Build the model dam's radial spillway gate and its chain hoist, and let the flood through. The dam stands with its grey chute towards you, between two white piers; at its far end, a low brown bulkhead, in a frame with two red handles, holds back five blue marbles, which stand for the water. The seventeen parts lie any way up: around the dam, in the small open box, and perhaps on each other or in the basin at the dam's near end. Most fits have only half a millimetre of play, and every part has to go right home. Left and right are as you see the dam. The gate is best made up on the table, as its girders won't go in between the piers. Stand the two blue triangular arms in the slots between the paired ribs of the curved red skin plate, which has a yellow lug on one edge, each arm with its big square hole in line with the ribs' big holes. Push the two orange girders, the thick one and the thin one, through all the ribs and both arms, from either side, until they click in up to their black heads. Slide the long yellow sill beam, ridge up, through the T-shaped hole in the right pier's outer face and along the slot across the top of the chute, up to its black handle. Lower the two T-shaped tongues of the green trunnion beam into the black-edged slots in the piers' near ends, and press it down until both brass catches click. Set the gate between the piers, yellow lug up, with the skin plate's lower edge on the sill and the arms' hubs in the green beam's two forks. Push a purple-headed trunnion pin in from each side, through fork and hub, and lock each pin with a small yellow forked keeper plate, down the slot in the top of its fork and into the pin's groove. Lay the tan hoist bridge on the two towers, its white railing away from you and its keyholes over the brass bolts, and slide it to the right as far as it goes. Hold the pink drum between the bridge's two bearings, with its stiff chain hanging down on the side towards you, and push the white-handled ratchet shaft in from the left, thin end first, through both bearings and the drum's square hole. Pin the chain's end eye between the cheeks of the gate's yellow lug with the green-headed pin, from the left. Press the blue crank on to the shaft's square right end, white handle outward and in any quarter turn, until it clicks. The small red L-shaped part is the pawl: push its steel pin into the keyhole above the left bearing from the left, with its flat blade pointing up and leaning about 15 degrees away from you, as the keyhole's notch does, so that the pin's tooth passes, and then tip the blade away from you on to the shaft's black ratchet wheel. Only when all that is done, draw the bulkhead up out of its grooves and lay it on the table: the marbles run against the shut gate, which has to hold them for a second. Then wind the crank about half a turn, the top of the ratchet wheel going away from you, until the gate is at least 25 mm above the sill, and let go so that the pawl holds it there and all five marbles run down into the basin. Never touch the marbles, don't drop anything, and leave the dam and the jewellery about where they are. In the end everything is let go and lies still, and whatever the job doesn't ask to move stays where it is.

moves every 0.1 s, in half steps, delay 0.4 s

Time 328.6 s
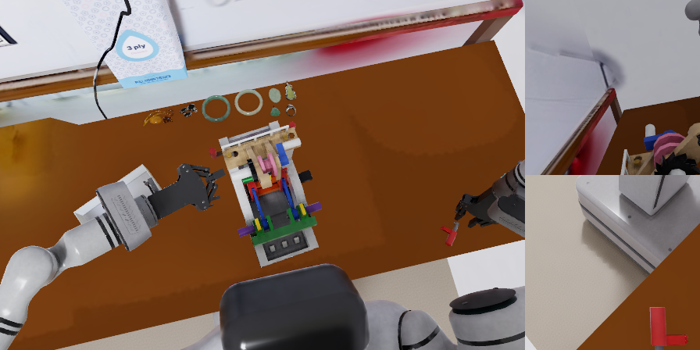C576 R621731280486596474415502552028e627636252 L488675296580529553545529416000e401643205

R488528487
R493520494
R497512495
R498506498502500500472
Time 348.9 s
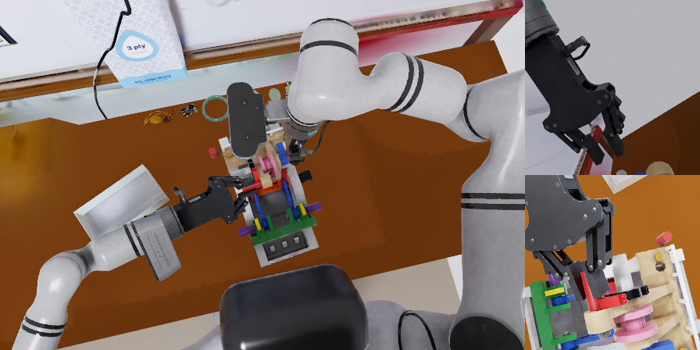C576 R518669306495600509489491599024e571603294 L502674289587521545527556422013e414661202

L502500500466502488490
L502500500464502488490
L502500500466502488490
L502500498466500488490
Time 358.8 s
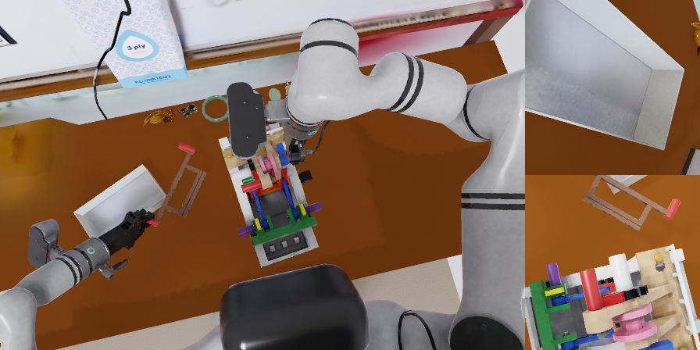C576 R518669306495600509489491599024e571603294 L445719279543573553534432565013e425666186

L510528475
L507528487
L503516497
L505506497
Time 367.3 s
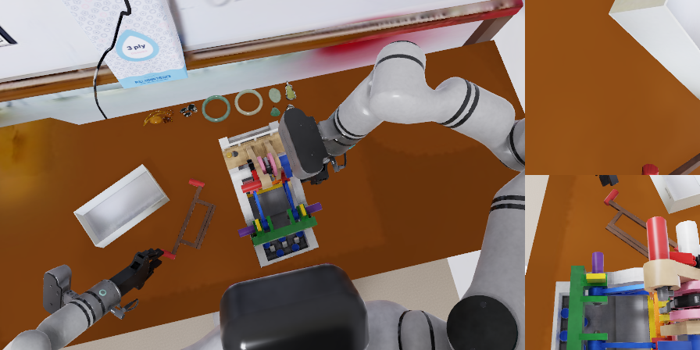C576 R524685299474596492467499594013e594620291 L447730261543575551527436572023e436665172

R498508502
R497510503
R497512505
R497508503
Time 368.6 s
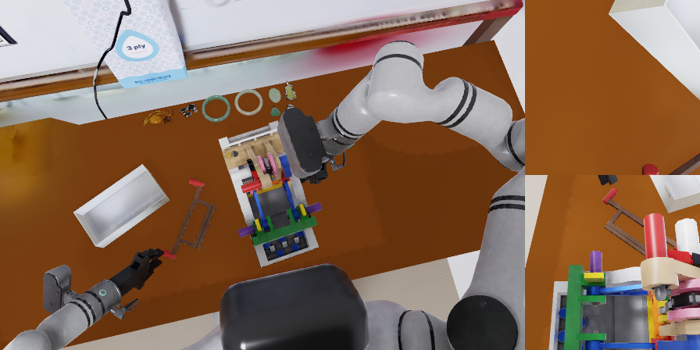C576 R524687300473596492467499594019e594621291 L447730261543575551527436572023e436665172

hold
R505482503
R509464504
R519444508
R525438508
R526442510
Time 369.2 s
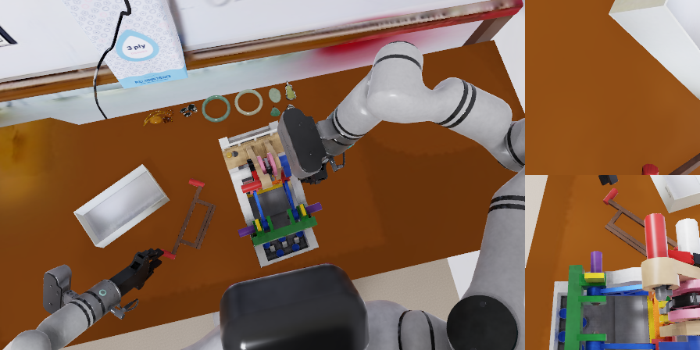C576 R524687300473596492467499594025e594621291 L447730261543575551527436572023e436665172

R525450510
R521460507
R517468506
R509482504
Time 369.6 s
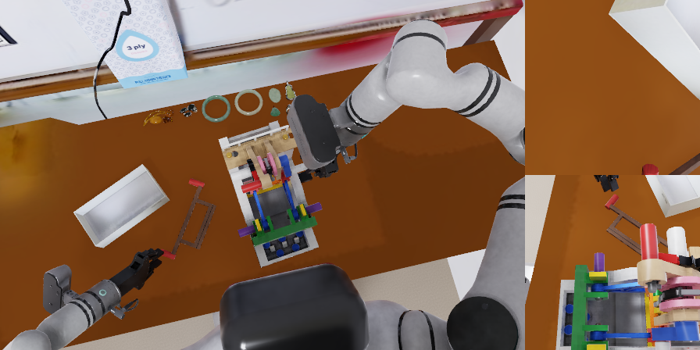C576 R527676301473596491467499594025e596615290 L447730261543575551527436572023e436665172

R504494501
R500498500
hold
hold
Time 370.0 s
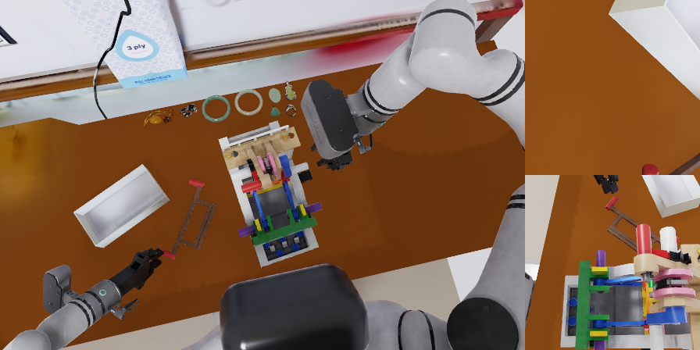C576 R531669302474596492467499594025e597610290 L447730261543575551527436572023e436665172

hold
hold
hold
hold
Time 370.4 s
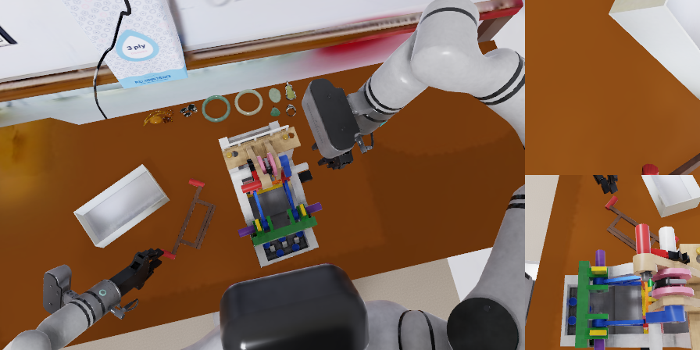C576 R531669302474596492467499594025e597610289 L447730261543575551527436572023e436665172

hold
hold
hold
hold
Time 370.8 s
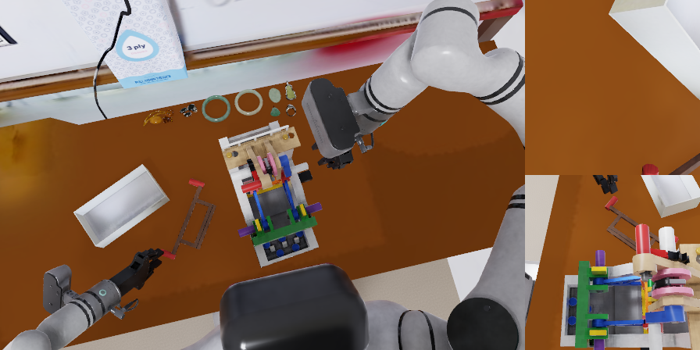C576 R531669302474596492467499594025e597610289 L447730261543575551527436572023e436665172

hold
hold
hold
hold
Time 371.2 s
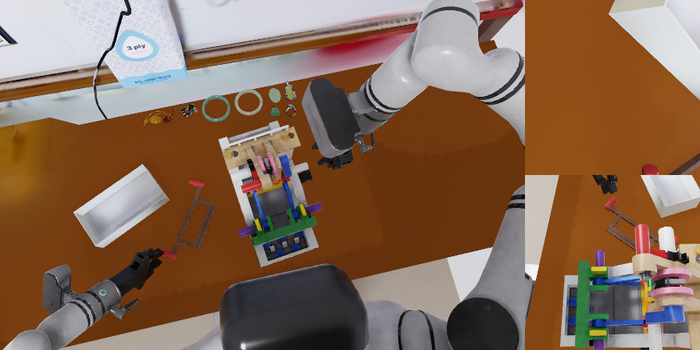C576 R531669302474596492467499594025e597610289 L447730261543575551527436572023e436665172

done
